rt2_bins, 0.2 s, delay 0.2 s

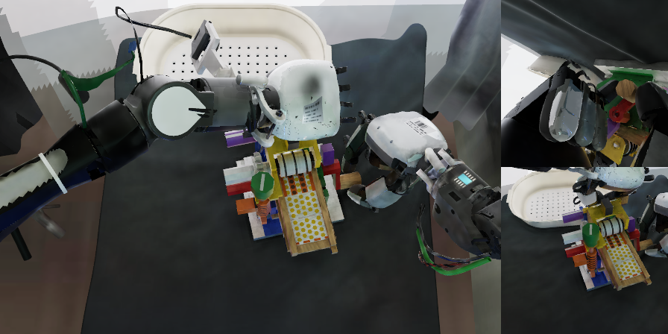R 451 -92 48, -21 67 -71, -95 -30 -1, 17, tips 16 96 79, 17 52 83, 20 76 14, 36 76 4, 53 77 -6. L 495 8 148, -16 -13 -98, 33 -94 7, 0, tips 43 -82 56, 37 -55 60, 22 -65 6, 36 -66 -10, 51 -64 -22. Camera 148 15 843, 36 5 -93, 8 -100 -2

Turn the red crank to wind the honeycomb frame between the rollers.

0 125 127 131 128 128 128 255 128 128 128 128 128 128 128 128 128 128 128 128 128 128 128 128 128 128 128 128 128 255 128 128 128 128 128 128 128 128 128 128 128 128 128 128 128
